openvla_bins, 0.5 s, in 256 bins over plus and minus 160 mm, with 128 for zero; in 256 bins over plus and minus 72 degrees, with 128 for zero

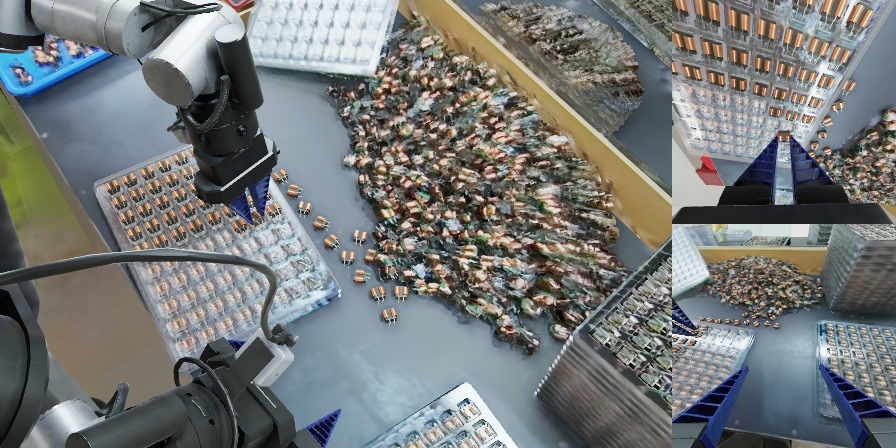R -37 178 813, 59 -17 79, 68 64 -37, 103. L -116 -14 1010, 11 62 77, 71 -60 38, 18. Camera 914, 0 -53 -85

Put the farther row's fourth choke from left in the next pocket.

128 128 128 128 128 128 255 95 134 129 127 141 147 12
